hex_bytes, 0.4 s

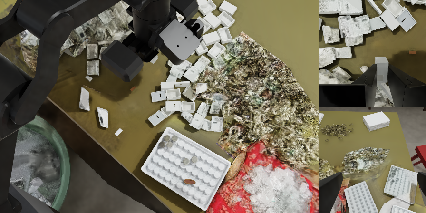R 318 446 -5, 54 63 56, 73 -3 -68, 86. L -18 673 370, -2 100 -2, -64 -3 -77, 10. Camera 731, 0 93 37, 100 0 0

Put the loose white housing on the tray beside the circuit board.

800800800800800800000C149E17807ED7FF5CAF12
